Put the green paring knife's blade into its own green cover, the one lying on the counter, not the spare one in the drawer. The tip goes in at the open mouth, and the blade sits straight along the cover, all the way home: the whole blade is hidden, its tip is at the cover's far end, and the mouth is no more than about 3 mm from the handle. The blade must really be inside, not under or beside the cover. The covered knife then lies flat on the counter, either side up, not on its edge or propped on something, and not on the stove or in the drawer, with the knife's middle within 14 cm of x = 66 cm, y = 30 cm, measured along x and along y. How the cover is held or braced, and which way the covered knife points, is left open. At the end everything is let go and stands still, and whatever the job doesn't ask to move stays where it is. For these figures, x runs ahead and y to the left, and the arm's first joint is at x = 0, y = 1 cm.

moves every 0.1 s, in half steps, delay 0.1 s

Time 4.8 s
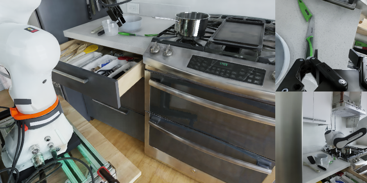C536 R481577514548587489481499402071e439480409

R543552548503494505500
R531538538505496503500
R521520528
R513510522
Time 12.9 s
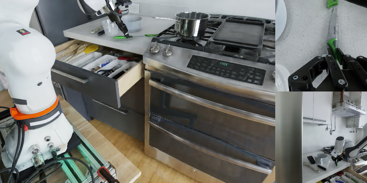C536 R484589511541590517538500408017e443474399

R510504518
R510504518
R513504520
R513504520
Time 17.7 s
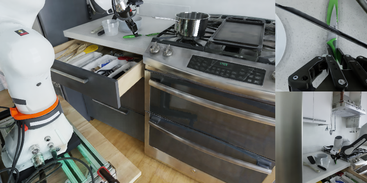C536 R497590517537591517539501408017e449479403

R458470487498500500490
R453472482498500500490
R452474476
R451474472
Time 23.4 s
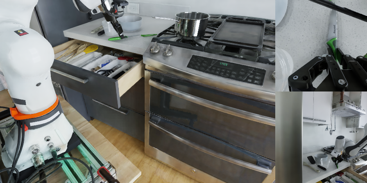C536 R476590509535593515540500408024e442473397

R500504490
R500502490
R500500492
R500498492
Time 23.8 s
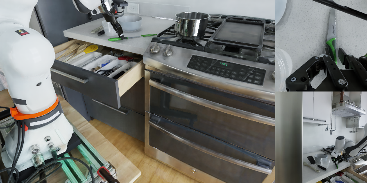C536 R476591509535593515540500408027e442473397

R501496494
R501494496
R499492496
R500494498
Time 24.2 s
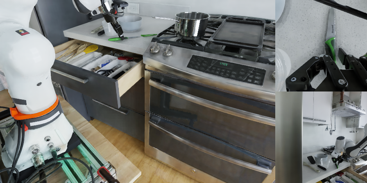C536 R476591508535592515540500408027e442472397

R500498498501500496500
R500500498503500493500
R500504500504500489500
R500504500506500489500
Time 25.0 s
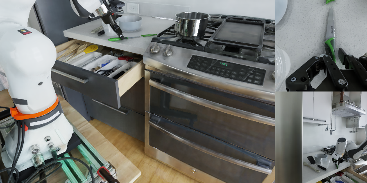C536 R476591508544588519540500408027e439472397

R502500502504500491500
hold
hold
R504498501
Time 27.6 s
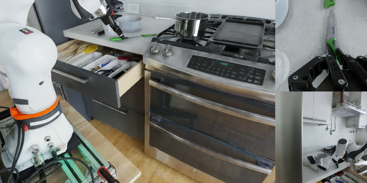C536 R478590508548585521539500408017e439471396

R509500514497498505490
R507502513497498505490
R505504511497498505490
R505504511497498505490
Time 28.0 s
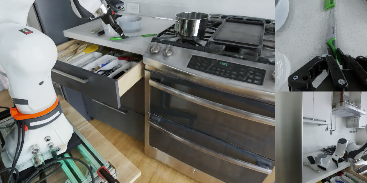C536 R478589508548585521539500408017e439471397

R503504512497498505490
R503504512
R500506510
R499504506
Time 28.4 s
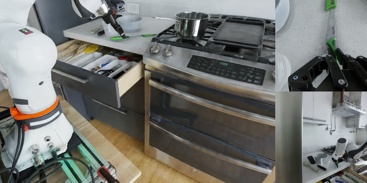C536 R479589509547586521540500408017e439472397

R497504505
R496500501
hold
R498498498
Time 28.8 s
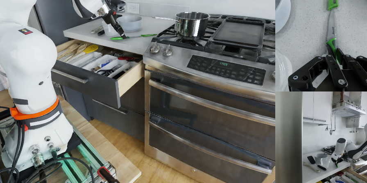C536 R479590510546586521540500409017e440472398

R499498496
R501498496
R501498496
R501498496
R501498496
R501498496
R502498498
R503498497
R506498499
R506498499
R506498501
R506498501
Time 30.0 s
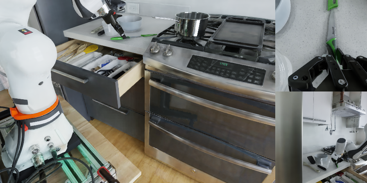C536 R479590510546586520540500408017e440472398

R507498503
R507496505
R509496504
R510498506
R511498506
R511500506
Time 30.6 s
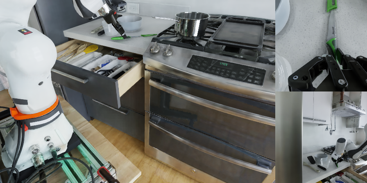C536 R480590510546586520540500408017e441472398

R512500508
R512502508
R512502510
R512504510
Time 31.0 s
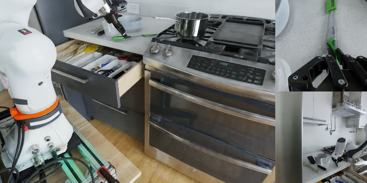C536 R482589510546586520540500408017e441473398

R515506511
R515506513
R517506513
R517506513
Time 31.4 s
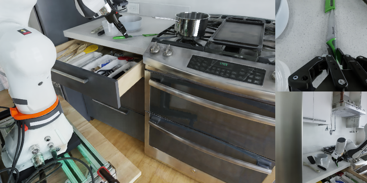C536 R483589511547586520540500408017e441473398

R517506513
R518506515
R520506514
R522508516
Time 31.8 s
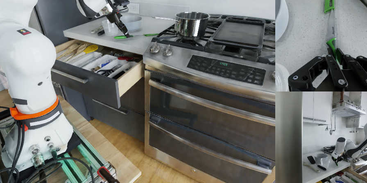C536 R485588511547586520540500408017e442473398

R526510517
R529512518
R531512520
R533512519
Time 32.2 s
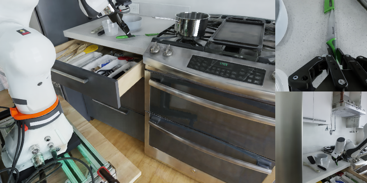C536 R488589512547586520540500408017e444474399

R535510521
R535510521
R531508520
R525508519
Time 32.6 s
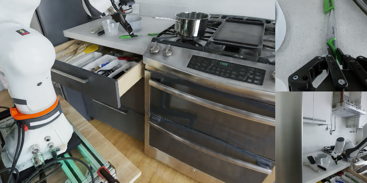C536 R492589513547586520540500408017e445475400

R516508517
R509508514
R506508511
R506508509
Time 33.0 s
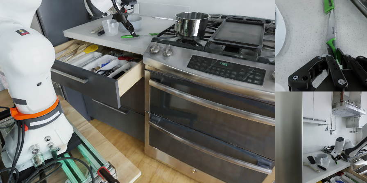C536 R494589514547586520540500408017e446476401

R504506509
R502504508
R497502507
R497500505
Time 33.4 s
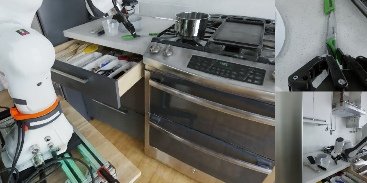C536 R495590515547586520540499408017e447477401

R497500503
hold
hold
hold
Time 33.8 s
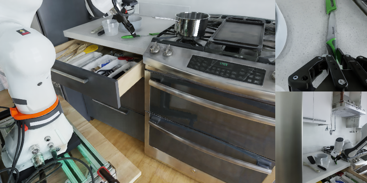C536 R494590516546586520540500409017e446477402

hold
R502498498500498502490
R503498495500496502490
R505496493500492500490
R508496490500490500490
R510496488500492500490
R510498488498492500490
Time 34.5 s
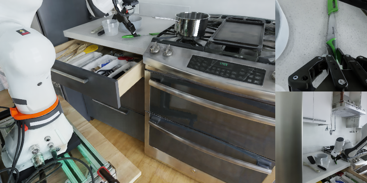C536 R496589517545586523544501410017e447477402

R509498486498494500490
R508500488498494500490
R508500490
R508500492500496500490
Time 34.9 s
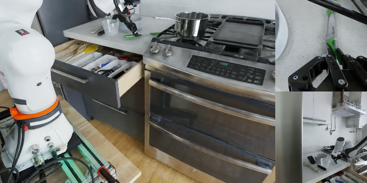C536 R497589516545586523546500411017e448477401

R509502494
R511502495500496500490
R514504497
R516504499500496500490
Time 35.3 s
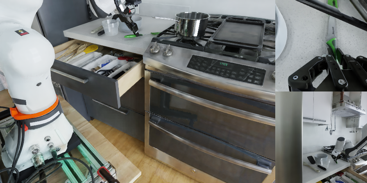C536 R499589516544586524547500412017e448477401

R519504502
R520502506
R523502509
R523502513
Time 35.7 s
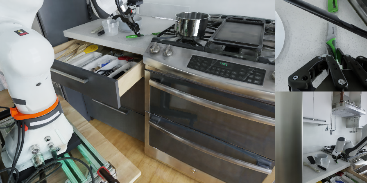C536 R501589516544586524548500412017e449478401

R521502514
R521502514
R514502509
R510502506
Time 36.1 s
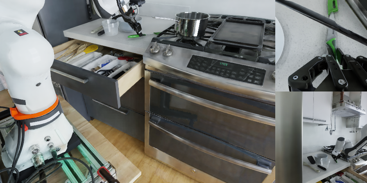C536 R503589518544586524548500413017e450479402

R505502503
R505500503
R504500501
hold
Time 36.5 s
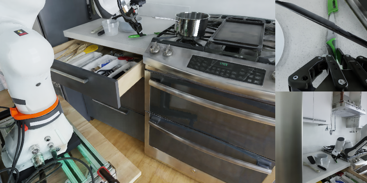C536 R504589518544586525549500413017e451479402

hold
hold
R496500501
R494500501
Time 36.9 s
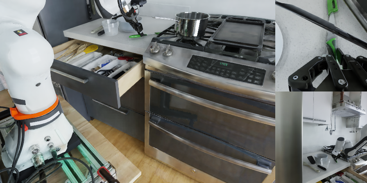C536 R505590518544586524548500413017e451480402

hold
hold
hold
hold
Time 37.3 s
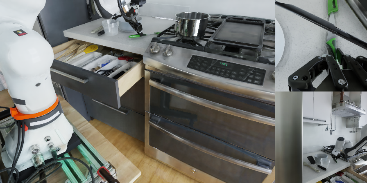C536 R504590519544586525549500413017e451480402

hold
R500500502
R499500506
R499498513
R498498519500502498490
R497500521500504498490
R497500523500506498490
R497502523498508498490
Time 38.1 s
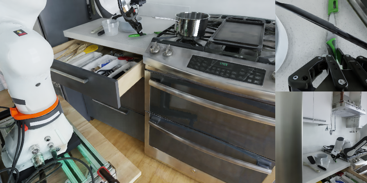C536 R504589521544586525549501413017e452481403

R497500525498508498490
R499500525500508498490
R499500525500508498490
R505502521500510498490
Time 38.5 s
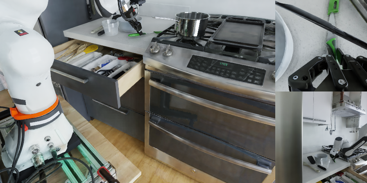C536 R504589524544586525548501412017e452483405

R506502519500510498490
R510502516500508498490
R511500512500508498490
R512500510500508498490
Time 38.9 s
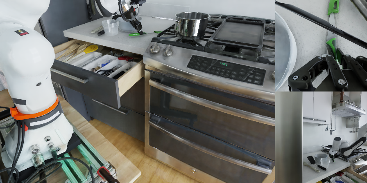C536 R505590527544586524546501411017e453485407

R514500507500506498490
R514500507498506498490
R515500505498506498490
R517500504498506498490
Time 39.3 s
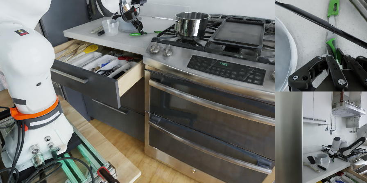C536 R506590528545586524545501411017e453486408

R520500506
R522500505
R523500503
R523500503
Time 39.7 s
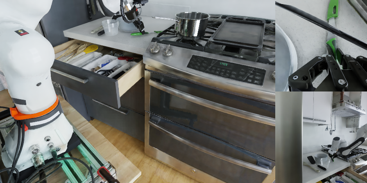C536 R508590529545586523544502410017e454487409

R521500503
R516500500
R510500500
R506500499
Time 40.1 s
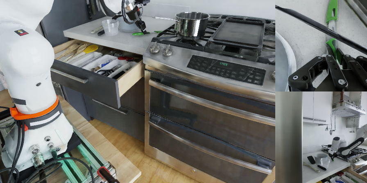C536 R510590529545586523543502410017e455488409

R506500499
R505500497
R504500499
hold
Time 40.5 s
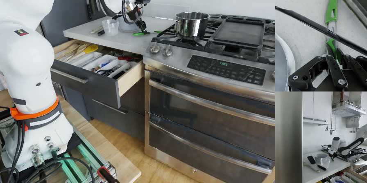C536 R511590529545586522543501410017e455488409

hold
hold
hold
hold
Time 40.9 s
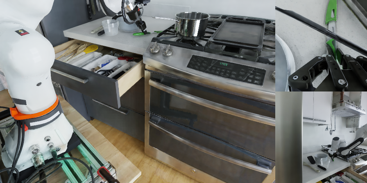C536 R511590529546586522543500410017e455489410

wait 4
R504498501
R509498504500502500490
R514498507
R519498510500504500490
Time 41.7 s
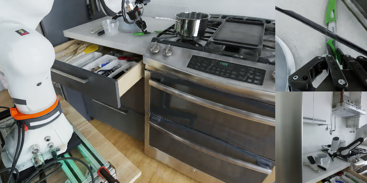C536 R512590529546586521542500409017e455489410

R521500514500506500490
R522502516500506500490
R523502520500508500490
R521502522500508500490
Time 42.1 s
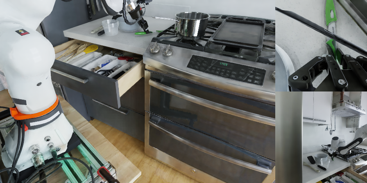C536 R515589531547586520539500408017e456491412

R522502524500510500490
R522502524500510500490
R522502524500510500490
R520502524500512500490
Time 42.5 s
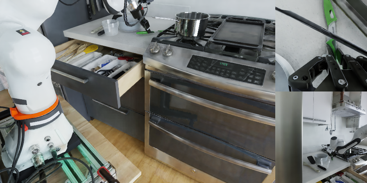C536 R517590533547586518535500407017e456494414

R521502522500512500490
R525502519500512498490
R526502515500512498490
R527502512502512498490
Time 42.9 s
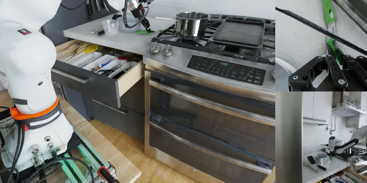C536 R518590536547587515531500405017e456499417

R528502508502514498490
R530500506502514498490
R527500502502512498490
R526500498502510498490
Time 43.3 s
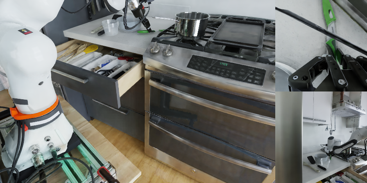C536 R519590538548587514529500404017e456501419

R523500495502510498490
R523500493500508498490
R521498491500508498490
R521498491500508498490
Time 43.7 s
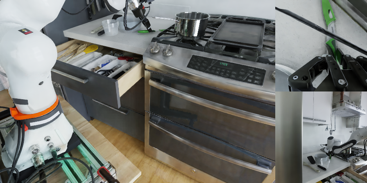C536 R519590539548587514528500404017e456503420

R521500491502508498490
R519500492502506498490
R515500493
R511498494
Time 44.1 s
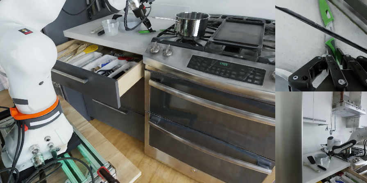C536 R521590538548587513526500404018e456503420

R509498494
R509498494
R507498496
R507498496
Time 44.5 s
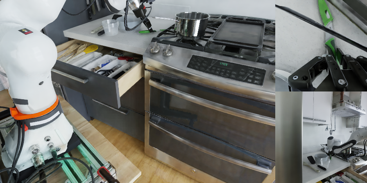C536 R521590538549586513526500403018e456503420

R507498496
R507498496
R507498496
R507498496
R507498496
R507498496
R507498496
R503498497500494500490
R500496498500486500490
R500496498500480500490
R498496498500476500490
R493498497500472500490
R485498497500472500490
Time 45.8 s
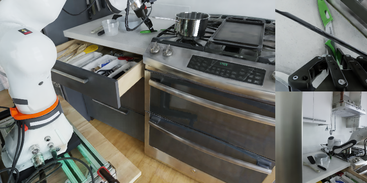C536 R524590539548586515530500405018e457503419

R479496497500472500490
R472492496498474500490
R466486495498478500490
R462480496500482502490
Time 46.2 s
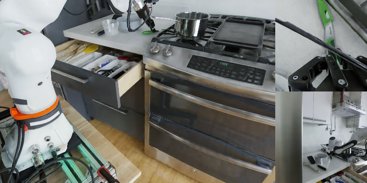C536 R526590538548586518535500406018e459503418

R458460497500484502490
R456444497502484500490
R449430493502486500490
R444426488500488500490
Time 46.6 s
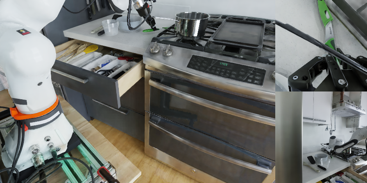C536 R527585538549585519536500407018e458500417

R420440471498498500490
R395458453498508502490
R376478441499518504490
R364490432498522502490
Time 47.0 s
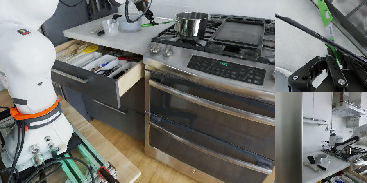C536 R522578534551585516529501404018e455493414

R361496428497524503490
R365498425497526503490
R372500430498530502490
R375502433498532502490
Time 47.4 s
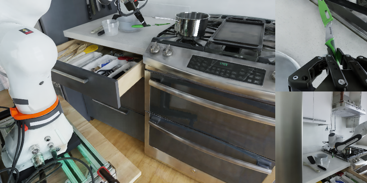C536 R508578526553585506510500401018e448487412

R376506439499534504490
R377508445499534506490
R381508451499534506490
R385508454499534506490
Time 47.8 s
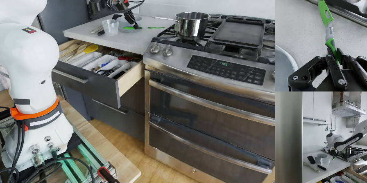C536 R495579518552585494487500401018e443485412

R395510460499534506490
R402514464501536506490
R421520475501536506490
R435526486502536508490
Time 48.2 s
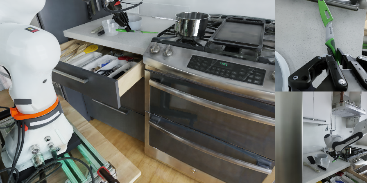C536 R485582511549585482465501406018e440485413

R451530499502532508490
R457536509502528508490
R463534516500518508490
R464528520499512506490
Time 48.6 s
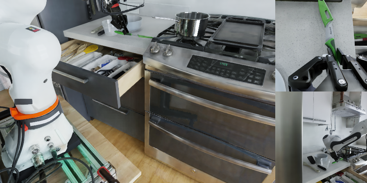C536 R483585509544586474448501415018e440488416

R464518520499504506490
R463510518499498506490
R463506516499494506490
R462504514500492508490
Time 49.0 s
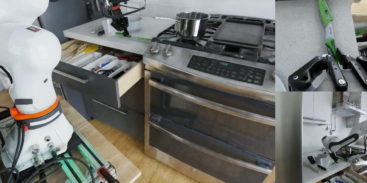C536 R483587510543586472444501417018e440491418

R464504514500492508490
R470504511499492506490
R479502509499492504490
R491502504499494504490
